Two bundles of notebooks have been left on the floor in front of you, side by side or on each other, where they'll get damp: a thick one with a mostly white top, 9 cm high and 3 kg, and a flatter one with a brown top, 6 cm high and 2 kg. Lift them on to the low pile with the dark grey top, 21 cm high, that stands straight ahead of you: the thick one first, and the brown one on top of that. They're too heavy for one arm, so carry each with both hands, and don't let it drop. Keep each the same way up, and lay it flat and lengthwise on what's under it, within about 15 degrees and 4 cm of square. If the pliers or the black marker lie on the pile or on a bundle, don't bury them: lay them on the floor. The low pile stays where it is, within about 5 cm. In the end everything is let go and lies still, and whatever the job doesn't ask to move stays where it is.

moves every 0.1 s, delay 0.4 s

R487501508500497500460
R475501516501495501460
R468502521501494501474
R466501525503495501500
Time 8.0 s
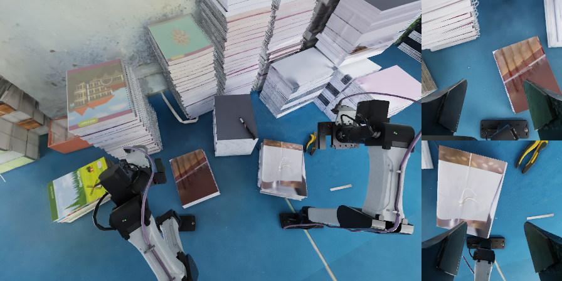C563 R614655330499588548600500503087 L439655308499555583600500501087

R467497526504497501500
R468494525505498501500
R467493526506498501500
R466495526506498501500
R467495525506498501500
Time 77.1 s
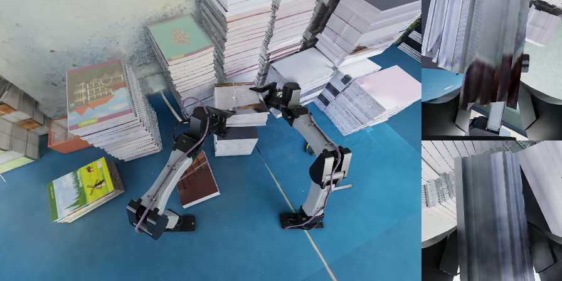C563 R547662400437534569505591460088 L520644357557539572509409541061

R498506499 L500496501
R499506499 L500496501
R499506500 L500496501
R500506500 L500496500
R500506500 L500496500
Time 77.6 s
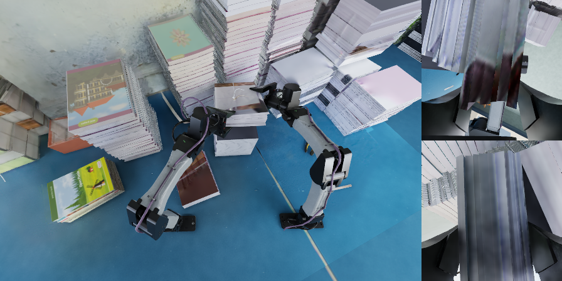C563 R547661400436532570503592462088 L519644358557539572509409541061

R500506500 L500496500
R500506500 L501496500
R501504500 L500496500
R503502499 L500496500
R505500498 L500496500
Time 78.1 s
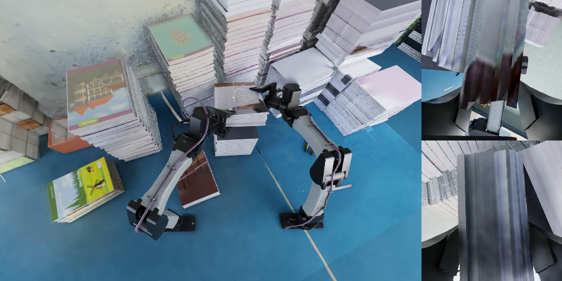C563 R546661400436531570504593463088 L519644358557539573509409541060

R506497496 L501496500
R508496493 L500496500
R511495490 L500496500
R515493487 L500497500
R519491484 L501497500
R524490482497500500500 L501497500
R529489481496501501500 L501497500
R533488480496501501500 L501497500
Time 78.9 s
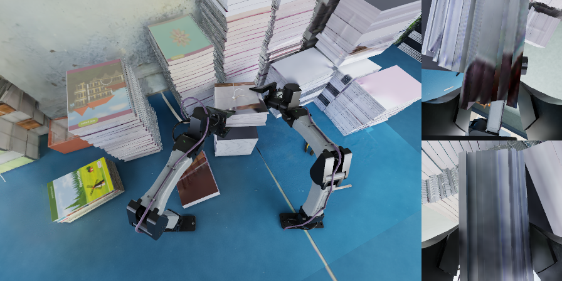C563 R546661399435530570505593465088 L519644358556539573509409541060

R534487482496502501500 L502497500
R532487485496502501500 L502497499
R531486487497503501500 L502497499
R529487489497503501500 L502497499
R528487490497503502500 L503497499
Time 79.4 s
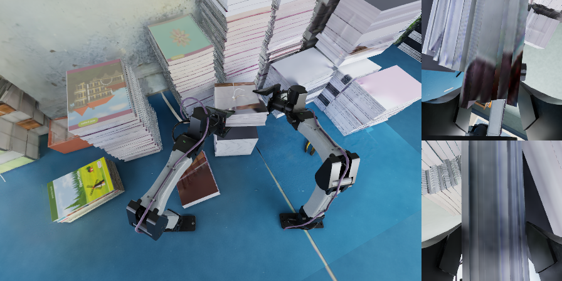C563 R550659394434530568507594465088 L519644358555539574509409541060

R525487491498503502500 L503497499
R517505492493501500500 L503495500
R507542498483500498500 L504494500501502498490
R506568506475500497500 L504494500501502498490
R504576508472500497500 L504494500502502498490
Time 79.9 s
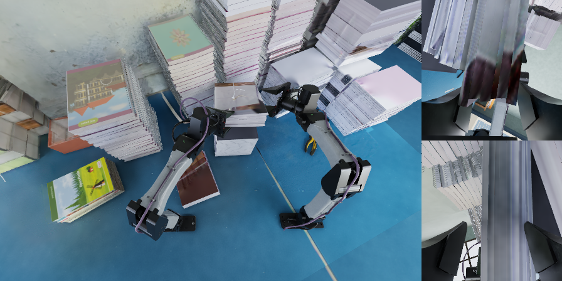C563 R559647389434523572504596473088 L518645358554540574509410542060

R504576509472501497500 L504494500502502498490
R504576510472501496500 L503494500502502498490
R504576510472502496500 L504494500502502498490
R504576510472502496500 L504494500502502498490
R505576510472502496500 L504494500502502498490
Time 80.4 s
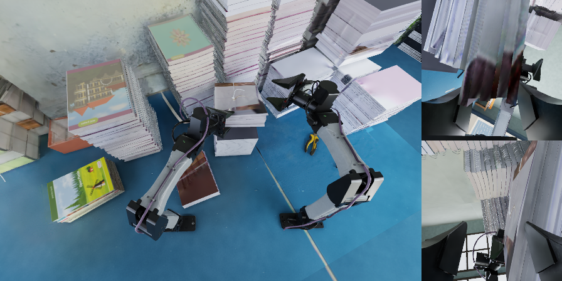C563 R561633385433511574501599487088 L518645358554540574509410542060

R504575510473502497500 L504494500
R504572510474502497500 L504494500
R502566507476501497500 L504494499
R502549503480501497500 L504494500
R502529498486501498500 L504495500
R502515495491501498500 L504495500
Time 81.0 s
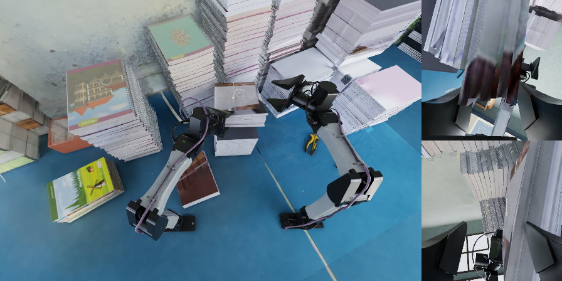C563 R562637386433515573502598482088 L518645358554540574509410542060

R501509496494501499500 L503495500
R501505497495501499500 L503495500
R501502498 L503495500
L503495500
R500496499 L503495500
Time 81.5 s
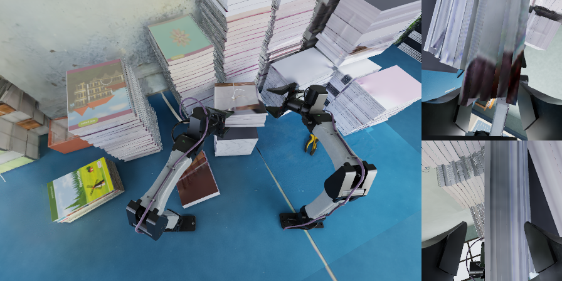C563 R562651388434528570504594466088 L518645358554540574509410542060

R500494500 L503495500
R500493500 L503495500
R499493500 L503495500
R499493500 L503495500
R499493500 L502495500
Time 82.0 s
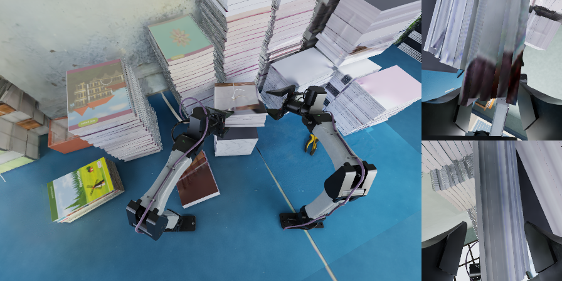C563 R563653387435532569505592461088 L518645358554540574509410542060

R499493499 L502495500
R500494500 L502502497504500499490
R500494500 L502508493507500499490
R499494500 L502517490511500499490
R499495499 L502520488514500499490
R500497499 L500521490516499499490
R500498499 L500520491517498500490
R499498499 L498516494517496500490
R499498499 L496511496517495500490
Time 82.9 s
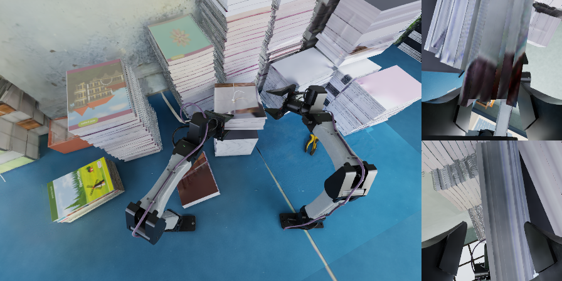C563 R563653387435532569505592462088 L518650356557536574509408538060

R500498499 L494500501514494499490
R500498499 L494499500514494501490
R500498499 L494502500514495503490
L494505500513495504490
L494507500510495504490
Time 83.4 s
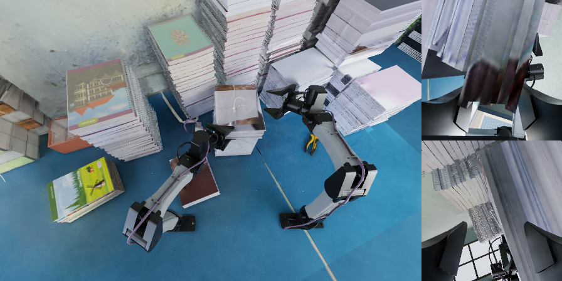C563 R563652387435532569505592462088 L520662351560525576507404526060

L494510500509495505490
L495512500508495505490
L495515500507495505490
L495518500507496506490
L496519499505496506490
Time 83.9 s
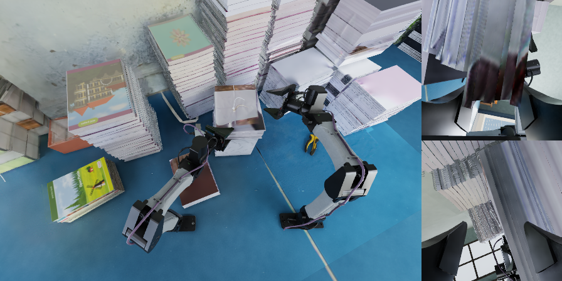C563 R563652387435532569505592462088 L519662350560515579504401516058

L497519499504497506490
L497519499502497507490
L497519500501497507490
L498519500500497507490
L498519500500497507490
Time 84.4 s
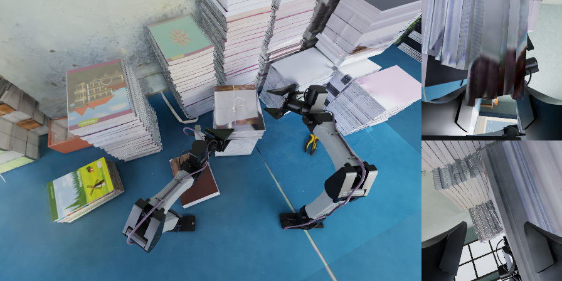C563 R563652387435531569505593463088 L519662349559508581502400508058

L497519500500498507490
L497519500499498507490
L498518500498499508490
L498518500498499507490
L498518500497500507490
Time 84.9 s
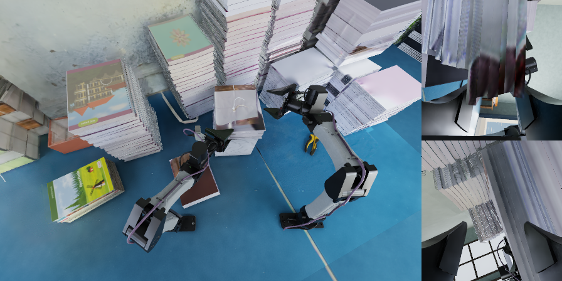C563 R563652387435531569505593463088 L519662349557506582502400506058

L498518500497500507490
L498517500497500507490
L498517500497500507490
L499517500497500507490
L498517500497500507490
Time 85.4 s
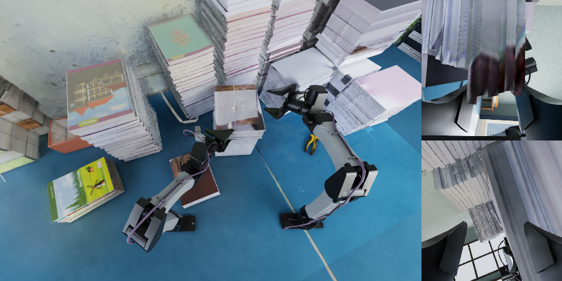C563 R563652387435531569505593463088 L519662349557505582502400504058

L499516500497500507490
L499516500497500506490
L499516500497500506490
L499516500497500506490
L499515500498500506490
L499515500498500506490
L499515500498500506490
L499514500498500506490
L499513500498500506490
L499513500498500506490
L499513500498500506490
L499512500499500506490
L499512500499500506490
L499512500499500505490
L499512500499500505490
L499512500499500505490
L499512500499500505490
L499512500499500505490
R499493488503498499460 L499511500499500505529
R499485475506496497460 L499510500499500505529
R499475464509494496467 L500509499496500502524
R498474471509495496490 L502500499494500494500
R496477468509493496494 L501499499492499492500
R493487465507492495500 L500498498491499491500
R491492458507490493500 L499498496491499491500
R491493467505491495500 L499498496491499491500
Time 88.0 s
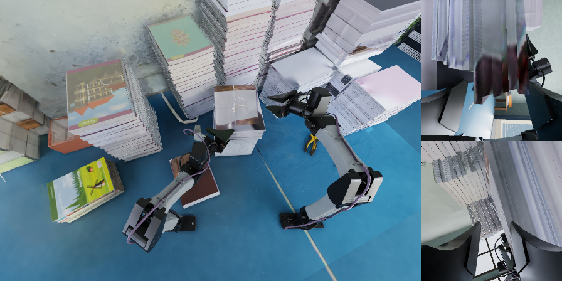C563 R563648381435529570507594468042 L519665349557506582514401498085

R489492464508490494500 L496498492491499490500
R486495460509488492500 L494497488491499489500
R483499457509487491500 L493497486490499489500
R480497454512486490500 L489495481490499487500
R478499452514485489500 L487485476491500484500
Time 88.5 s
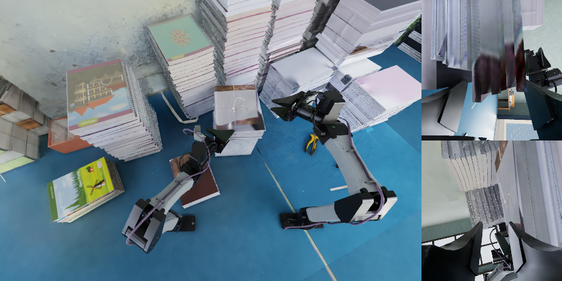C563 R563639370434523571514597481039 L518665349556507582516401497085

R481503463511487491500 L491463482497499480500
R480506467512487490500 L493432479506499474500
R486508480508490493500 L502420487511500471500
R489508487504492495500 L505423492511500471500
R494504493502495497500 L509428500509500471500
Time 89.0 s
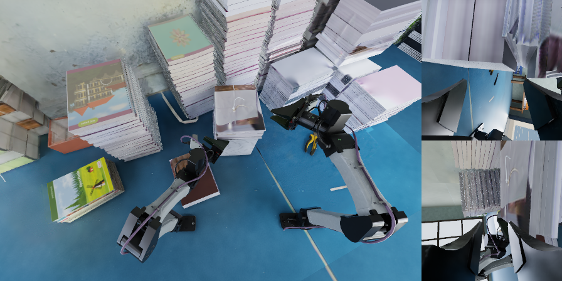C563 R559636355428519567525597499039 L511682341552529580531406513087

R488503484507492495500 L502427490509500471500
R488503484506492495500 L503424490510500471500
R490502486505493496500 L506422492511500470500
R494500493503495498500 L511424498511501470500
R494502493503495498500 L510428497510501471500
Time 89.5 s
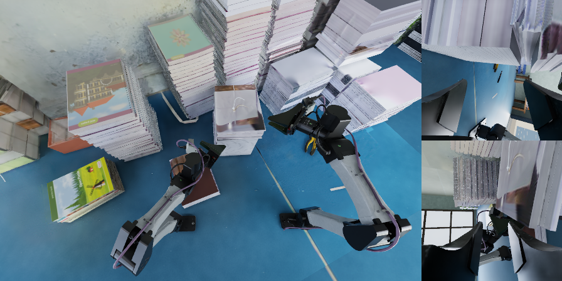C563 R556637349425519564532594509039 L507681336551531580533407515087

R493502493502496498500 L510427498510501470500
R493502493501496499500 L511426498510501470500
R494501494501496499500 L512425500511501470500
R496501496501497499500 L512425500511501470500
R496501496501497499500 L512424500511501470500
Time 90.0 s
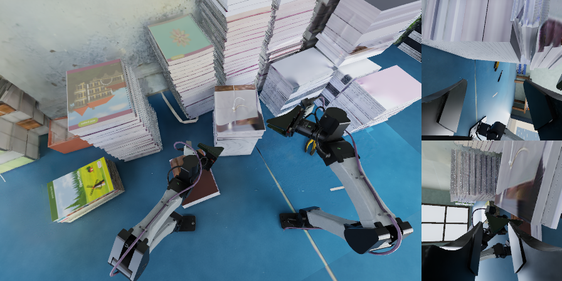C563 R554638346424519562535593515039 L505680333551531580533407515087

R496501496501497500500 L512424500511501470500
R496501496500497500500 L512427501511500470500
R491503491504495497500 L501443504507501475500
R487504485509493495500 L488460506504502481500
R484505481512492493500 L477476506501503486500
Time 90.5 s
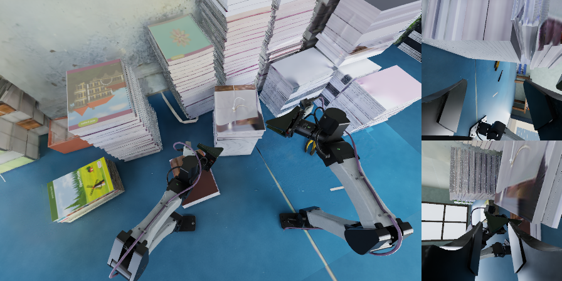C563 R554638346423518561535592516039 L505679333551530581533407515087

R484505482515492492500 L472488505499503490500
R484504486517493492500 L473499501496504493500
R485506489517494492500 L474505500495505495500
R485509492517495492500 L472507499495504495500
R485509494517496492500 L471507500495503495500
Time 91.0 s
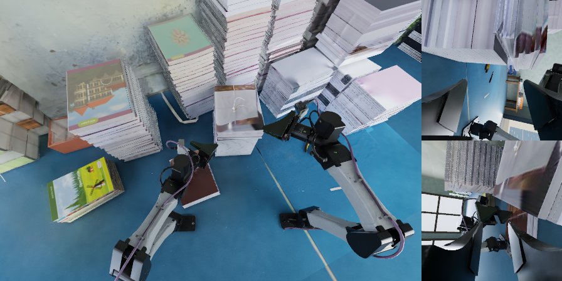C563 R549640340419519556538589525039 L498673335552524582526404512087

R484508496517496492500 L471507501495502495500
R484508498518497492500 L470507502494501495500
R484509499518497493500 L468507503495500495500
R483511500518498493500 L467504505496499494500
R482511500518498493500 L467500505497499494500
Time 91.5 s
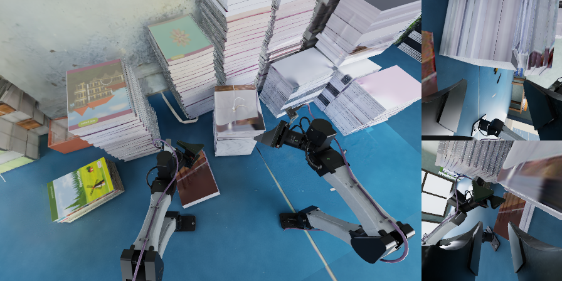C563 R541644333414516547541578547039 L482679336550532581531406518087

R481511501519498493500 L466499505498499493500
R481511502518499493500 L466499505499498493500
R479514503518499493500 L466502502499498493500
R478517504518499493500 L467504500499497493500
R477520505517499493500 L466504500499497493500
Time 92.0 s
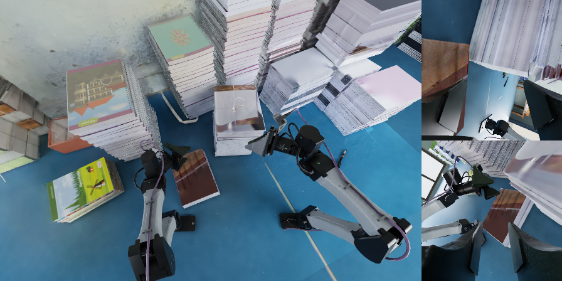C563 R533648327410515541540563566039 L465686336545540580533409527087

R476523506516499492500 L467507497499497492500
R475524505517499492500 L467509495499497491500
R475523504517499493500 L468510493499496491500
R475524503517499493500 L473513489500497490500
R474524503517499493500 L476516485500497489500
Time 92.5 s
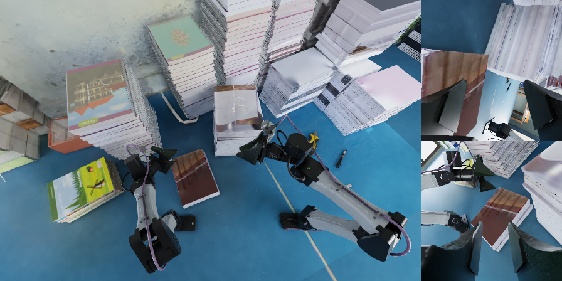C563 R523652322407513534537544582039 L449692335540543581531411532087

R474523502517500493500 L479518482500497488500
R474525500518500493500 L489522477501497485500
R475526499518500493500 L499524473501498483500
R476526500518500493500 L507525471501498481500
R476527499517500493500 L519523470502498479500
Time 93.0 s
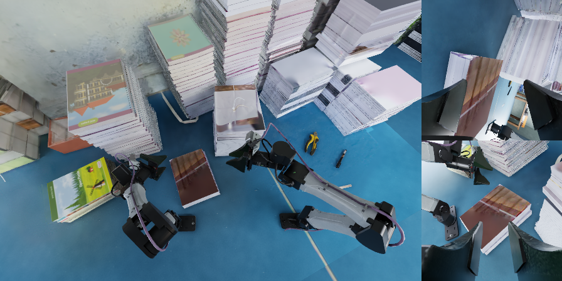C563 R513660317405514528530524592039 L435700329536545582527411537087

R477527498518499494500 L529518470503498478500
R477528496517499494500 L535514471504498477500
R477531494519499493500 L526506482504498480500
R476532491520498493500 L516499492503498484500
R480528494517499494500 L509494499502498487500
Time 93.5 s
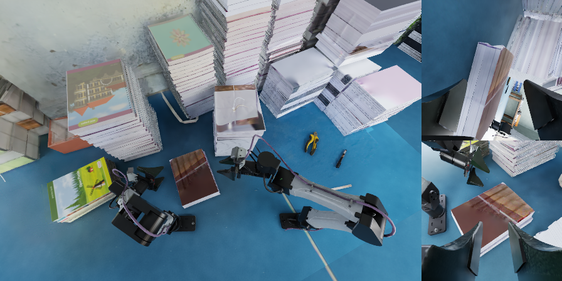C563 R503668310404516522523501597039 L432711318537541583518409537087

R482530494518499493500 L506494501501497487500
R482531493519499493500 L506494501499497486500
R485529494517500493500 L506494501499496486500
R486534492518499492500 L505496500498496487500
R488536492520499492500 L503497501498497489500
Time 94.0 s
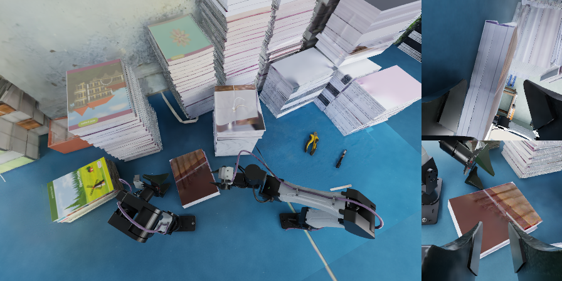C563 R494678302403519516512479597039 L438715312541535584512406533087

R490531495516500493500 L499497502498497492500
R492535493518498492500 L498498502498498495500
R493535494519498492500 L497499502499498498500
R495531497516499493500 L497500501
R497533497516499492500 L498500501
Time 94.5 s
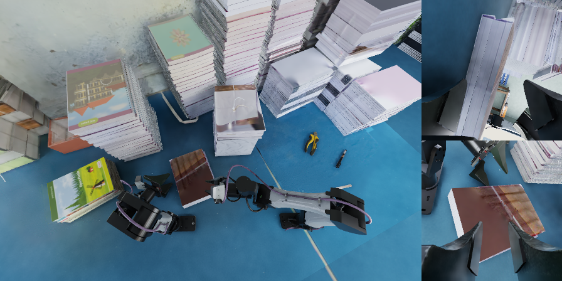C563 R489688294404524512500458591039 L440714311543530585504405532087

R499530500515499492500
R499530499515499492500
R500527501511500493500
R502525503510501493500
R503523505509501494500
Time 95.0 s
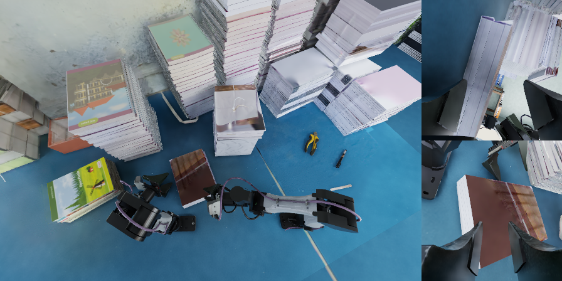C563 R487698288405530509489441580039 L440713312542530586499406533087

R503523505508501494500
R503524504507501494500
R503523504506502494500
R503522504506502494500
R503522504506502494500
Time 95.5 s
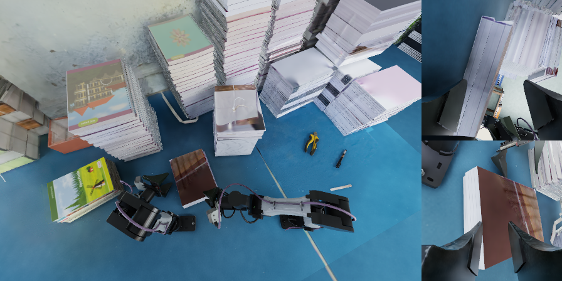C563 R487703285406534508481432571039 L440713312542530586499406533087

R503521505505502494500
R503519506504502495500
R502517506502503496500
R502516506501503496500
R502516506501504496500
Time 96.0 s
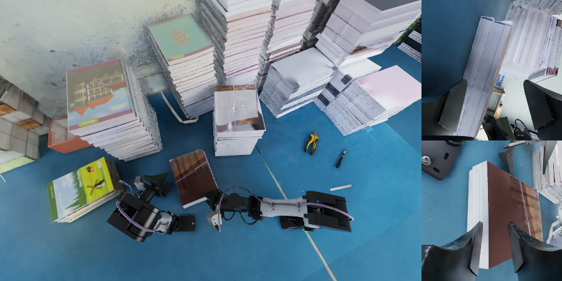C563 R488707284408537507476428565039 L440713312542530586500406533087

R502515506501504497500
R502515506501504497500
R502513505500503497500
R501506504
R500501502
